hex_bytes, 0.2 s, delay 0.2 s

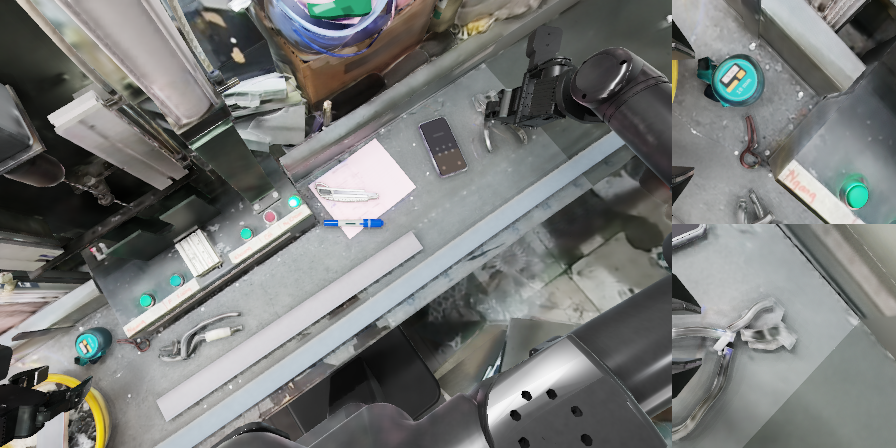R 377 699 396, 5 95 30, 99 0 -17, 33. L -496 641 -161, 5 97 26, 98 0 -21, 78. Camera 759, 0 98 20, 100 0 0

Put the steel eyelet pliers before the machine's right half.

7F57D58837E2807868B2A80080080080080080043C
